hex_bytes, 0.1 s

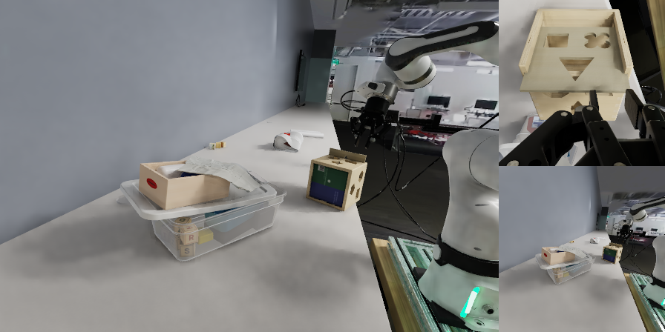R 400 161 880, -34 87 -36, 75 2 -66, 32. Camera 358, 2 29 96, 100 -7 0

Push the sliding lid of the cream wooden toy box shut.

7DD7D18537FE87F80DA2D
